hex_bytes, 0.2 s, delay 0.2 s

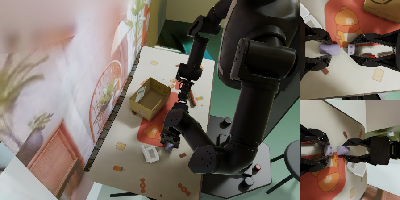R 129 1078 613, -28 56 -78, -94 0 33, 36. L 102 1076 537, 6 99 16, 94 0 -33, 36. Camera 1093, 0 79 61, 100 0 0

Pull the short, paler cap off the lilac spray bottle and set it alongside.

7FC8027FD800800800BD67F87FF7FD800800800BDD
